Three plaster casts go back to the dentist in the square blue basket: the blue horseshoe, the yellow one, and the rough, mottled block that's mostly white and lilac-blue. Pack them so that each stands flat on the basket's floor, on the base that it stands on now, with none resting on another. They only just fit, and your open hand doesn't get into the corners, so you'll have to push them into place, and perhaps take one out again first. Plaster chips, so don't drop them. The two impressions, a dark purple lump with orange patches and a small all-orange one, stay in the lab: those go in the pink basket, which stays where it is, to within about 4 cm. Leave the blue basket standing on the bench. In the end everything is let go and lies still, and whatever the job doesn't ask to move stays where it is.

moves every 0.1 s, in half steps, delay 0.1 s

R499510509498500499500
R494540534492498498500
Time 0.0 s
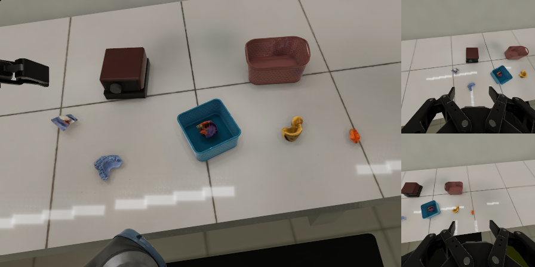C560 R592610343498587549600500503087 L416615343502588547600498499088

R490586566484498495500
R488644601474496492500
R492706627466494492500
R496678604470494492500
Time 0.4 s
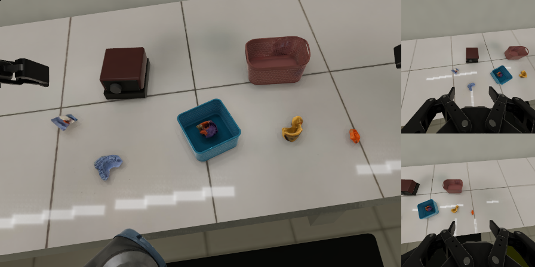C560 R591622352500590543600498504087 L416615343502588547600498499088

R504722606465492493500
R516764597460492493500
R515718573468494495500
R525758561463494497500
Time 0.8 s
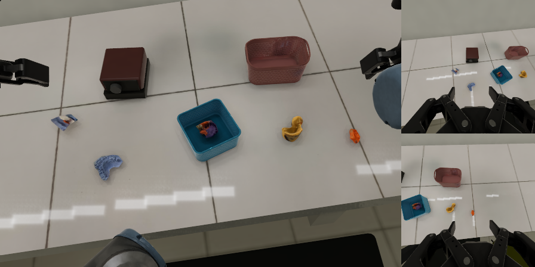C560 R592649365502596528600496508087 L416615343502588547600498499088

R534780541460494498500
R530726524468494500500
R537742508467494502500
R538734490468496503500
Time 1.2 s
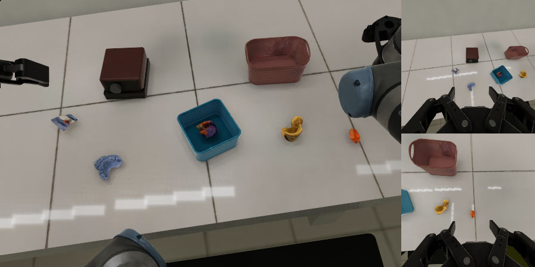C560 R595679370502599514599497511087 L416615343502588547600498499088

R537720480470496504500
R530680476475496504500
R521624480482498503500
R512574486490498501500
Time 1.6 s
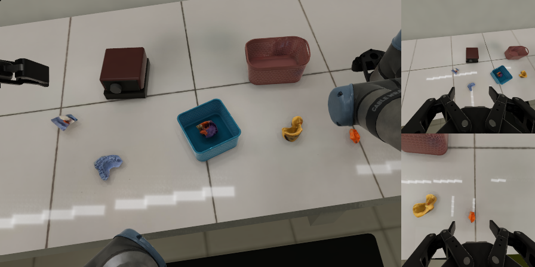C560 R599703368500600502599499513087 L416615343502588547600498499088

R507538492
R503518495
R501510498
R501504498
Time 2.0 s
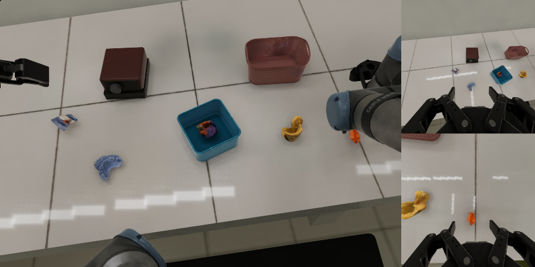C560 R600708367500600500599500513087 L416615343502588547600498499088

hold
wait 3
R500512500
R499524497
R500534496500498500500
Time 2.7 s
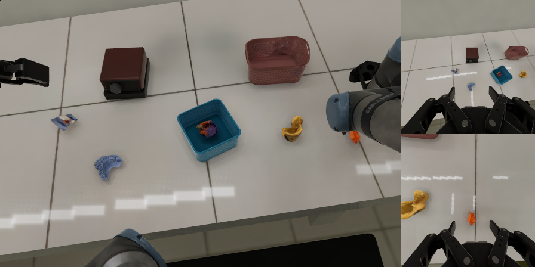C560 R600709366500600500599500513087 L416615343502588547600498499088

R500542496
R501546494
R501548494500496500500
R500538496
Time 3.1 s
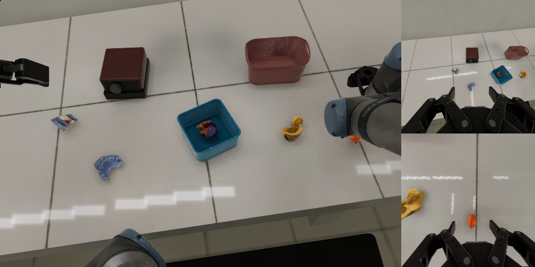C560 R600714366500600500599500514087 L416615343502588547600498499088

R499526497
R499512497
R500504500500500500460
R500502500499500502460
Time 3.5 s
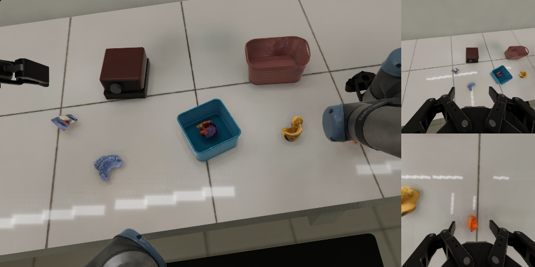C560 R600717365500600500599500515087 L416615343502588547600498499088

R500500500499500502460
hold
R499500502500500500460
R499498502500500500460
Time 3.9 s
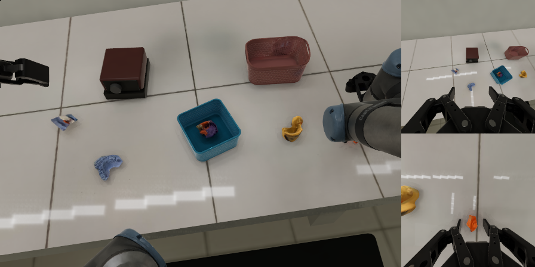C560 R600717365500600500599500515047 L416615343502588547600498499088

R499500502500500500460
R499500502500500500460
R500500500500500500465
R498500499500500500474
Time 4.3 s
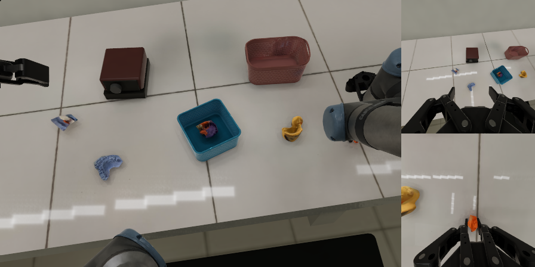C560 R600717365500600500599500515026 L416615343502588547600498499088

R498500499500500500474
R498500499500500500474
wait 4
R497464505
R492428509
R473404531
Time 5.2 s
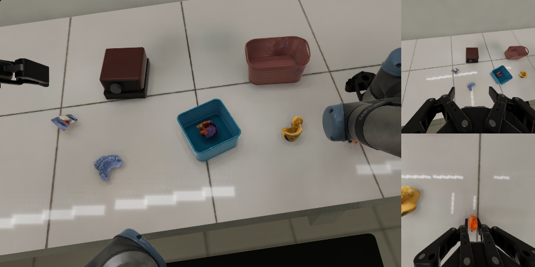C560 R600715365500600500599500515026 L416615343502588547600498499088

R456392553
R460416549
R469442538
R482466524
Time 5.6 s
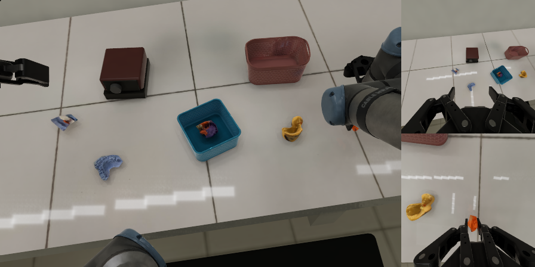C560 R596704370500600500599500515026 L416615343502588547600498499088

R490480513
R495490509
R498494503
hold
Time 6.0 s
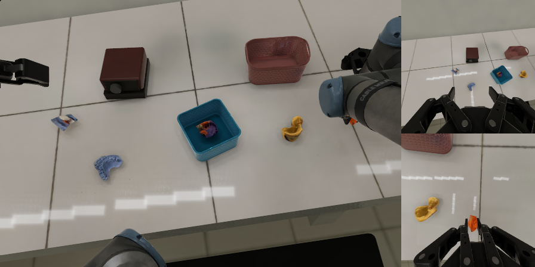C560 R594702372500600500599500515026 L416615343502588547600498499088

hold
hold
hold
hold
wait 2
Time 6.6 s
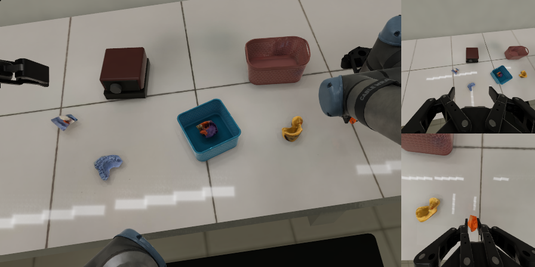C560 R594702372500600500599500515026 L416615343502588547600498499088

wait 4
R494496510
R480490539
R457478579
R426466624500504500490
R397456662
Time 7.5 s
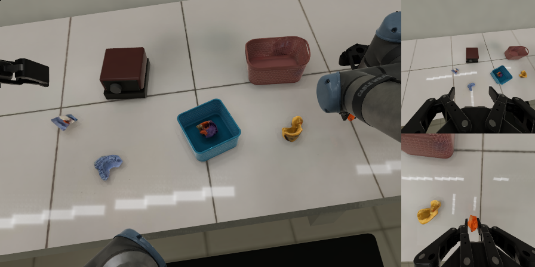C560 R592700378500600500599500515026 L416615343502588547600498499088

R369448692500506500490
R344444708500506500490
R372458662
R360460659500506500490
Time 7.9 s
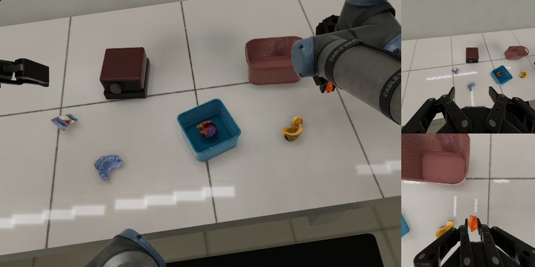C560 R576694400500600500599500512026 L416615343502588547600498499088

R353462651500506500490
R341464648498506499490
R341466637
R358472614498506499490
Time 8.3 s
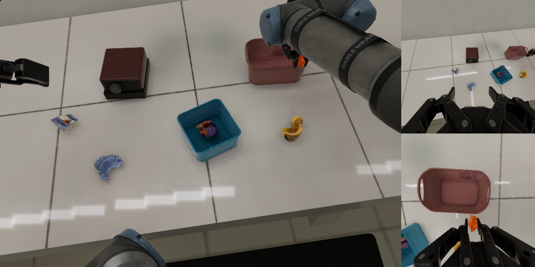C560 R559689418500600500599500510026 L416615343502588547600498499088

R389480584
R425488554
R457494531
R477498517
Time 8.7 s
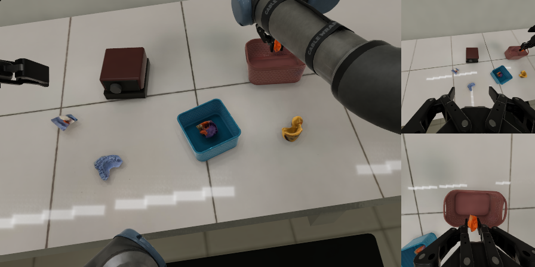C560 R546687428500600500600500508026 L416615343502588547600498499088

R489500507
R494502503
hold
hold
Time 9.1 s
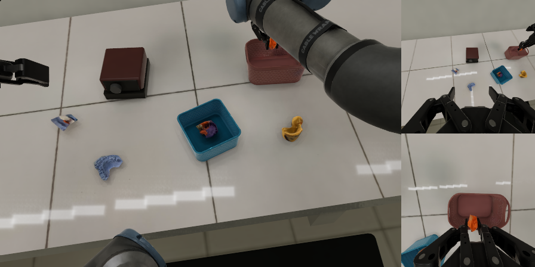C560 R545687429500600499600500508026 L416615343502588547600498499088

R504502498
R504500498
R504500498
R504500498
hold
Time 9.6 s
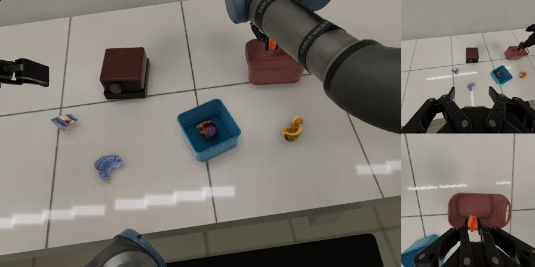C560 R545687429500600499600500508026 L416615343502588547600498499088

R502496501
R502494501
R499496502
hold
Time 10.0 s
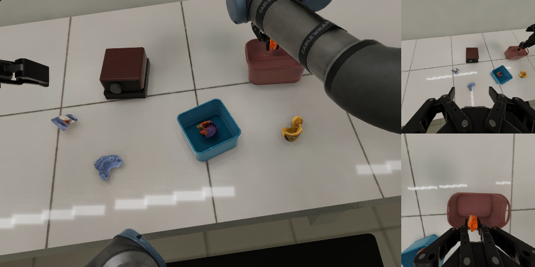C560 R545687429500600499600500508026 L416615343502588547600498499088

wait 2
R499512502
R499524502
R499536502
R500548500
R501556498
R501558498
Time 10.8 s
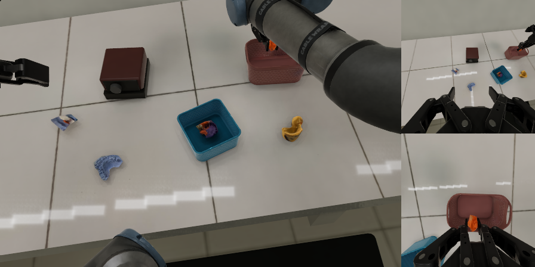C560 R545690430500600500600500508026 L416615343502588547600498499088

R501552498
R501552498
R501554498
R501556498
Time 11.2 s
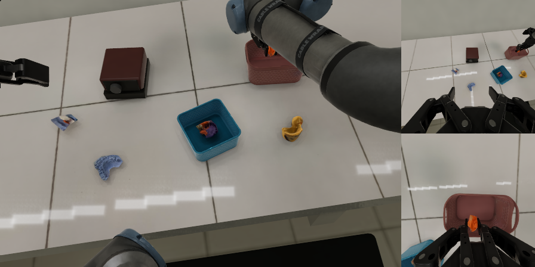C560 R545695430500600500600500508026 L416615343502588547600498499088

R501558498
R501558498
R501558498
R501552498
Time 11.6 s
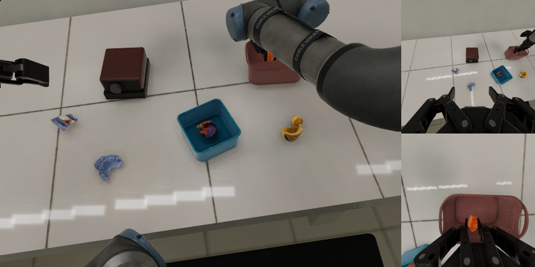C560 R545701430500600500600500508026 L416615343502588547600498499088

R501552498
R502554497
R502556497
R502556497
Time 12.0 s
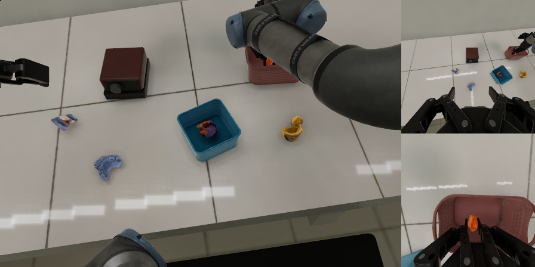C560 R545707430500600500600500508026 L416615343502588547600498499088

R502558497
R502558497
R502552497
R502540497
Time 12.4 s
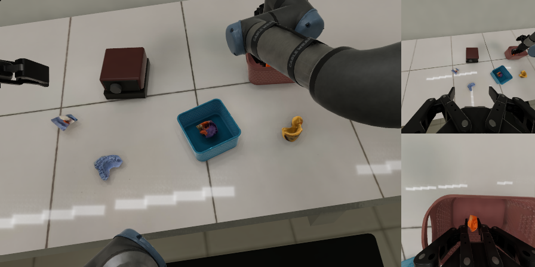C560 R545712430500600500600500508026 L416615343502588547600498499088

R502528497
R502520497500500500514
R502514497500500500511
R501510498500500500511
